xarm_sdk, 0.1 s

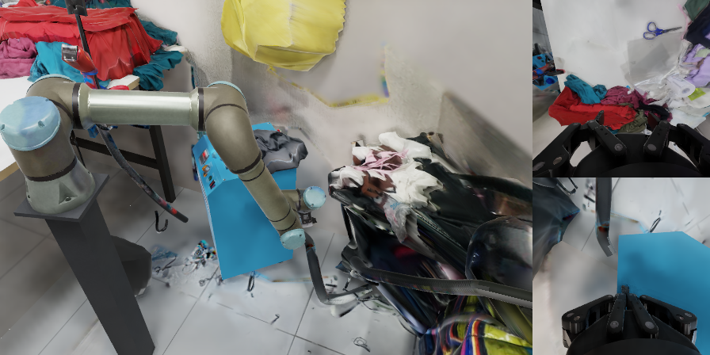R 483 -812 -464, 57 26 -78, -40 91 1, 0. L 374 323 426, 48 -2 -88, 3 100 -1, 87. Camera -635 -864 652, 75 11 -65, 13 -99 -1
right.set_servo_cartesian([483.2, -811.7, -464.3, 179.5, 38.9, -156.4])
right.set_gripper_position(3)
left.set_servo_cartesian([374.3, 323.2, 425.5, -179.4, 28.9, 178.7])
left.set_gripper_position(847)

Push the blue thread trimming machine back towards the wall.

right.set_servo_cartesian([492.5, -812.6, -458.3, 180.1, 39.3, -155.2])
right.set_gripper_position(0)
left.set_gripper_position(848)
